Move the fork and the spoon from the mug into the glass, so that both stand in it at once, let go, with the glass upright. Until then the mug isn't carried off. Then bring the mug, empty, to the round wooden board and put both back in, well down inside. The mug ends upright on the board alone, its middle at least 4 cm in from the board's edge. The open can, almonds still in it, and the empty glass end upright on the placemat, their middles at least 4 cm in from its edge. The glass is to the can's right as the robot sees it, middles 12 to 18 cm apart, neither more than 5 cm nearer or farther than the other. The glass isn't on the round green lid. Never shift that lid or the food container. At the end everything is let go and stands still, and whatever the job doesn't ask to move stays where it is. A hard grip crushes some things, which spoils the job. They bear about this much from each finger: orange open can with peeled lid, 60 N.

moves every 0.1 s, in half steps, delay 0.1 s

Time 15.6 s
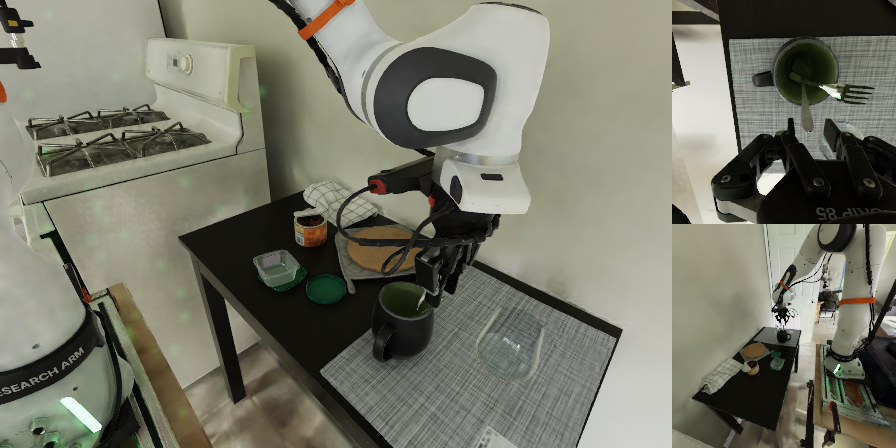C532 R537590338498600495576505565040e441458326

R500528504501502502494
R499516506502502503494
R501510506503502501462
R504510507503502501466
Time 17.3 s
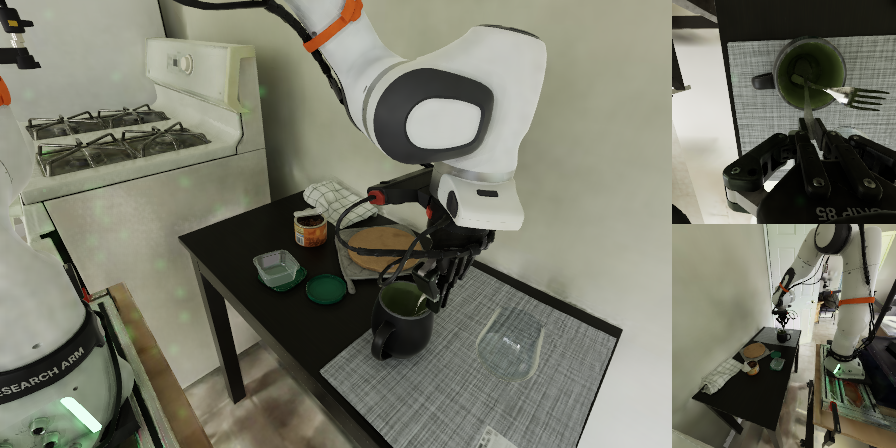C532 R537592339496600496577506564015e442458326

R493344469
R495314461
R499324456
R502346454496496498490
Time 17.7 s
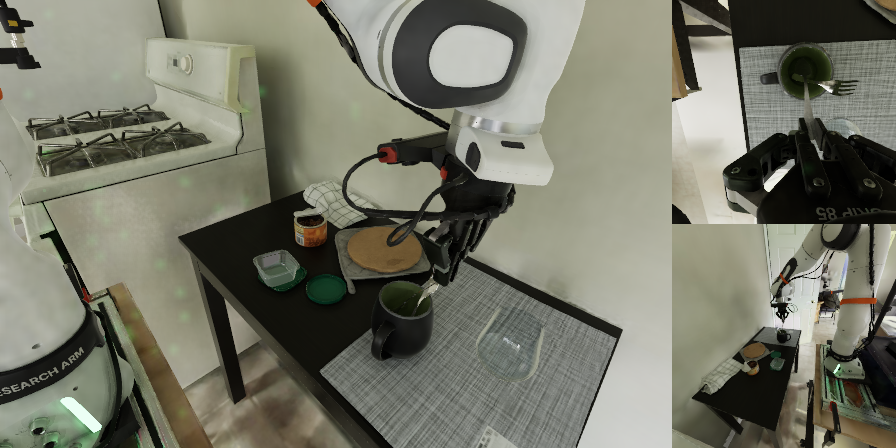C532 R538572338493600498578507563015e436456323

R540386450494496494490
R576416448492494491490
R624448445490494487490
R657470442487494487490
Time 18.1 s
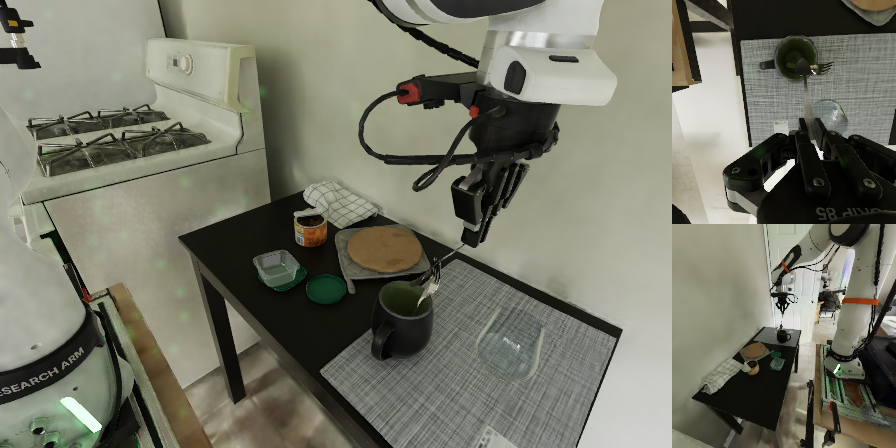C532 R546558334499600499578501563015e435455322

R672496444487494487490
R681512447487496487490
R652522456490496492490
R621524463494496494490
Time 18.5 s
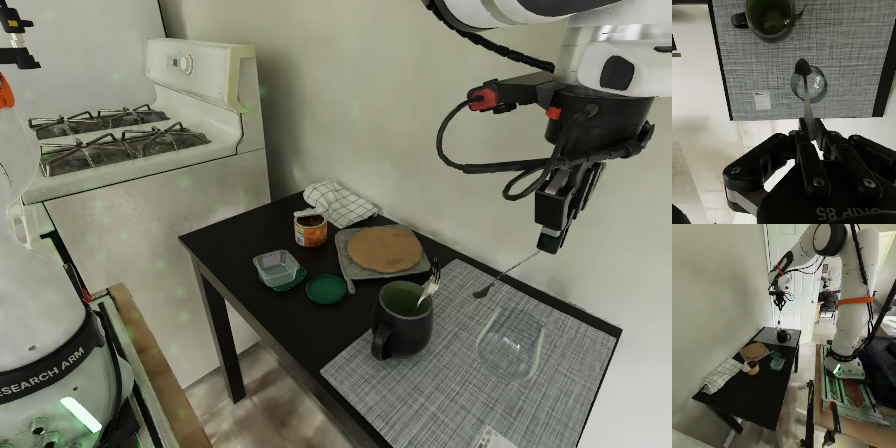C532 R566560329505600495577499563015e447460325

R578508474495496496490
R547490478
R525476483
R512468485
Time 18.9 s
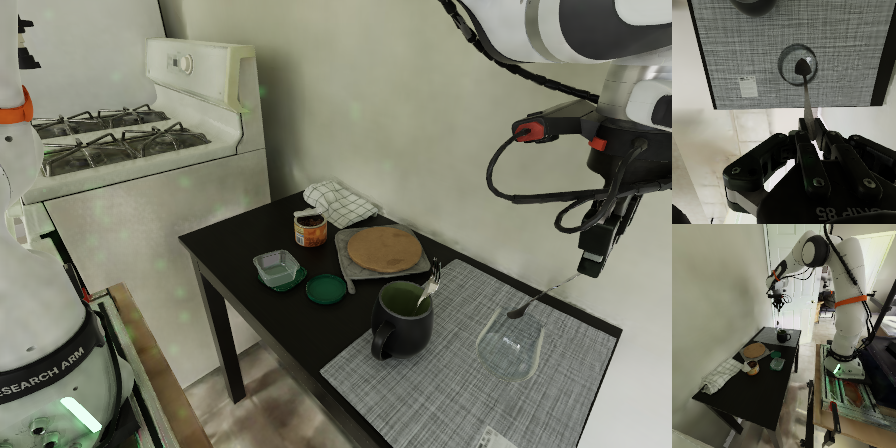C532 R577565327506600493577500564015e457467327

R507468484
R504472483
R499476484
R493484488
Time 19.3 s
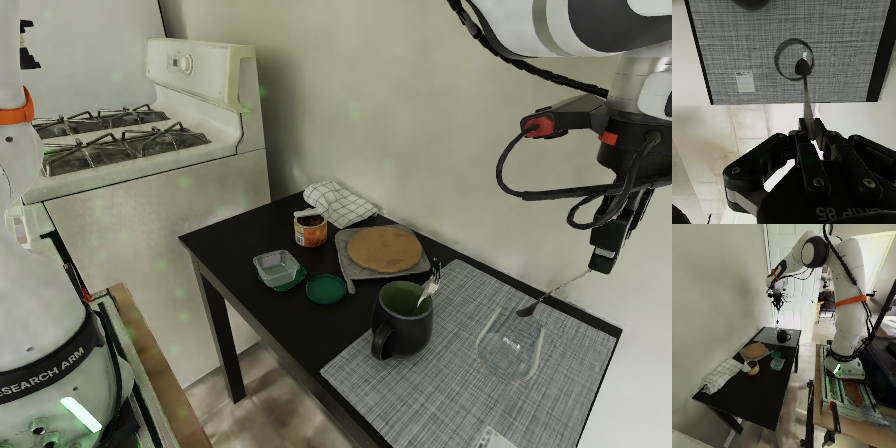C532 R579563326508599493576499564015e458467327

R490490495
R490494499
R491496501
R494500501
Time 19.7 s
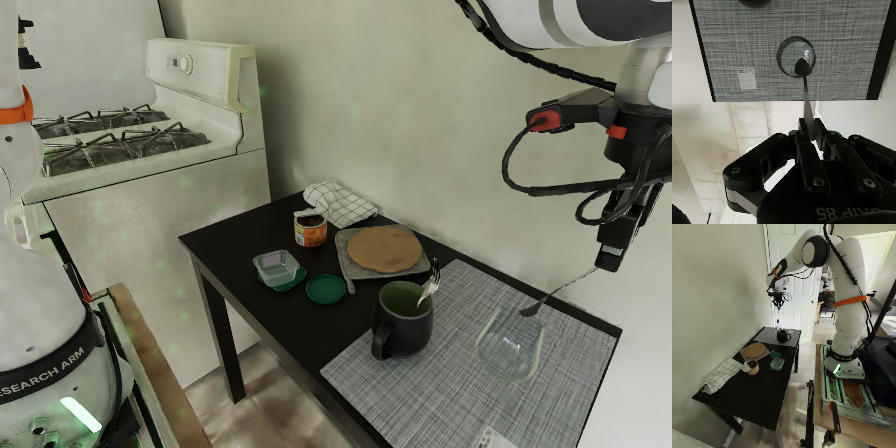C532 R579561325507599493576499565015e457467327

R496502500
R496502500
R496502500
R496502500
R496502500
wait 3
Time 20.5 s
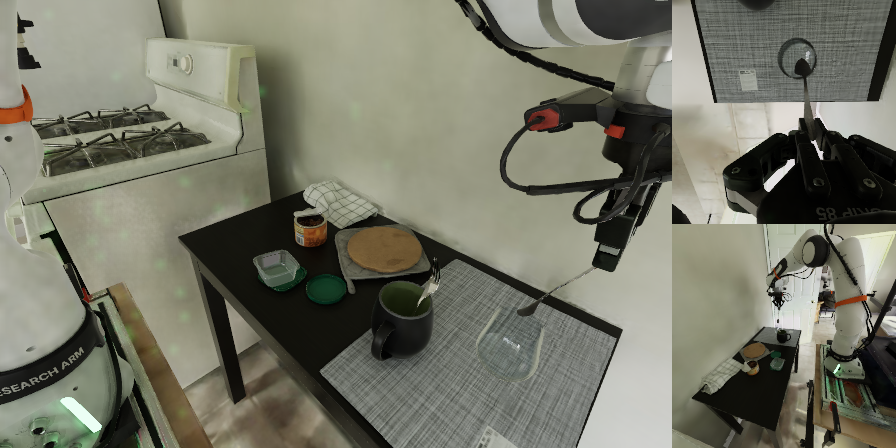C532 R578562325507600493576499565015e457467327

hold
hold
hold
hold
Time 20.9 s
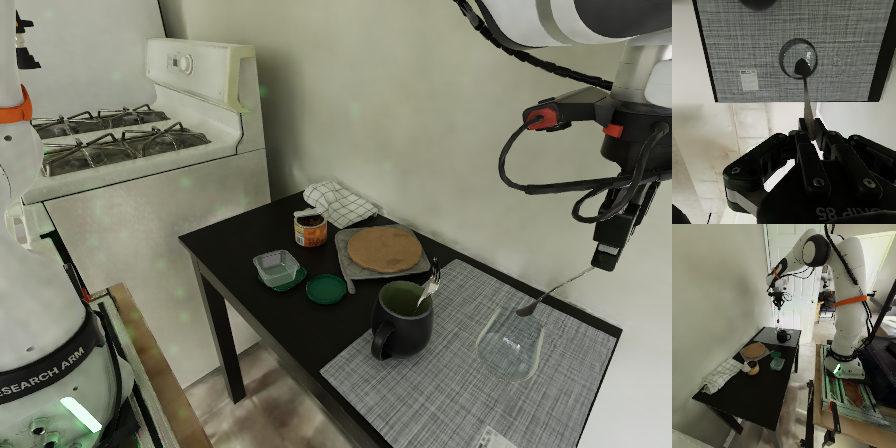C532 R578562325507600493576500565015e457467327

hold
R510520501497506499490
R518538503493512497490
R518576506493512497490
R517612508493510497490
R512632509496508498490
R510638505496506498490
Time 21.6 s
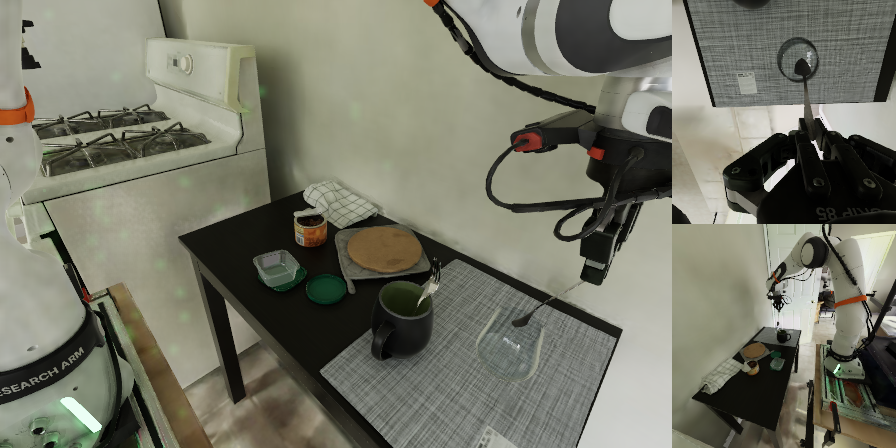C532 R578573326507599490578501562015e460469328

R509612504
R510588505
R506558506500504500490
R502538503
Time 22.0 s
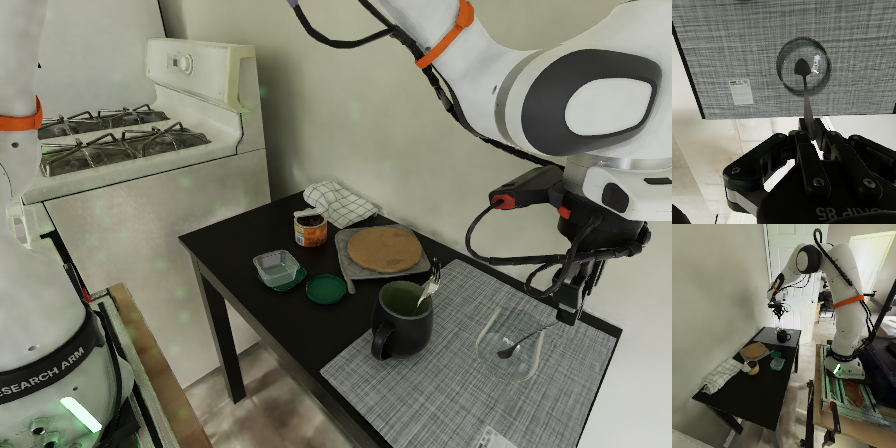C532 R577587327507599488578502562015e464473330

R499522503501504502525
R499514503502504503525
R502510503501504502525
R504508502501504502515
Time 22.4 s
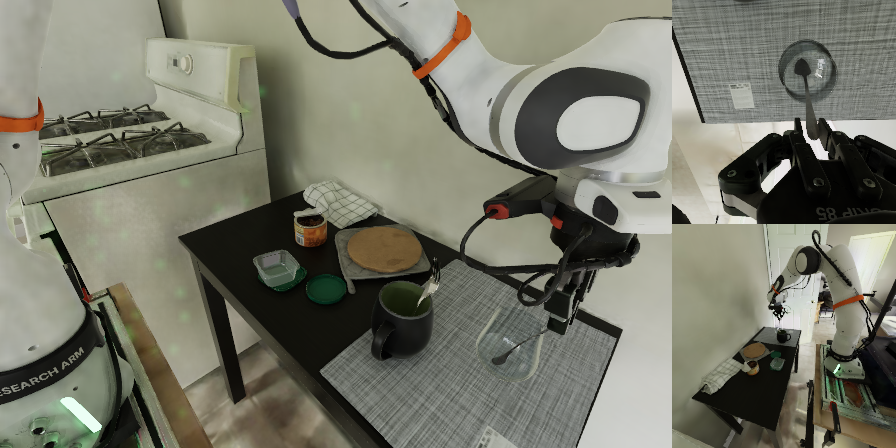C532 R576590327506599488578503562034e464473331

R504508502501504502506
R504508502
R504508502
R504508502
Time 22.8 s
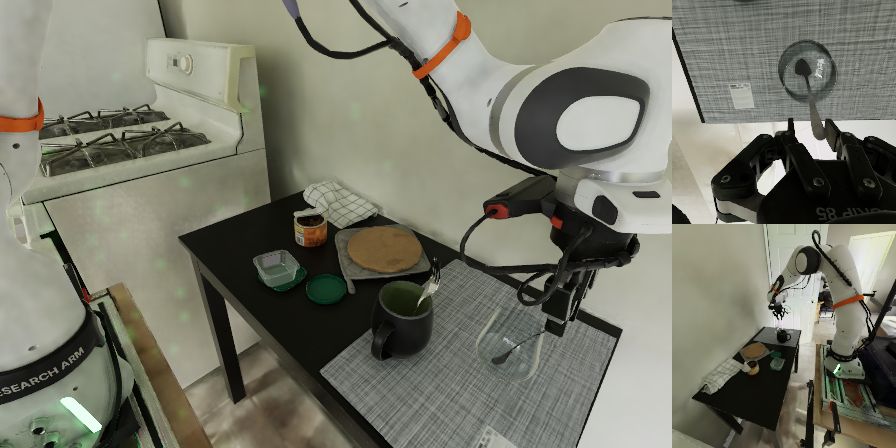C532 R576590327506599488579503562040e464474331

R504508502
R504506502
R507502503
R507500503
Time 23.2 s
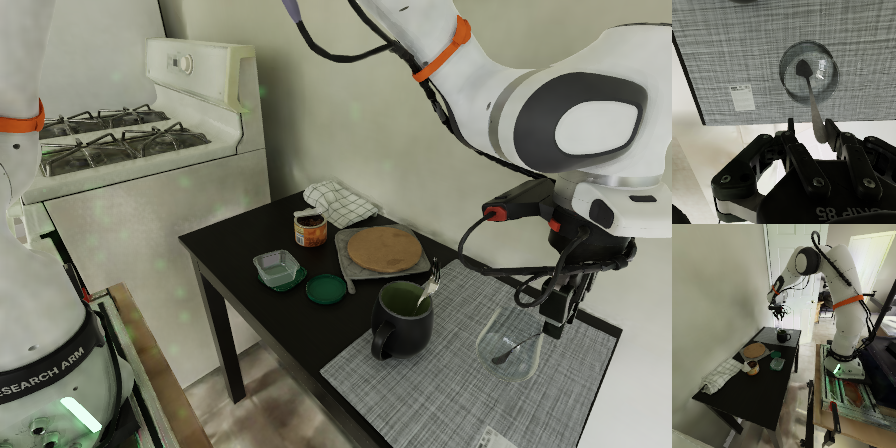C532 R576591327505599488579503561040e465474331

R507498503
R506498501
hold
hold
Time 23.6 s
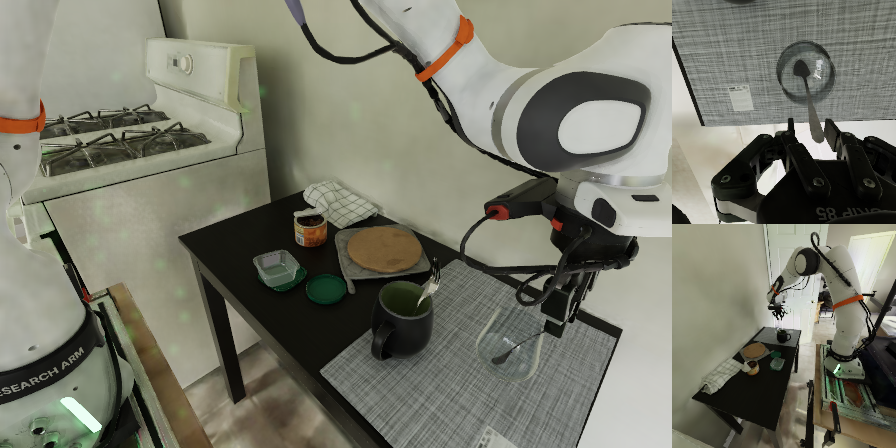C532 R576591327505599488580503561040e465474331

hold
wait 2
R490480499501500502500
R482460502500500504500
R478434506501494506500
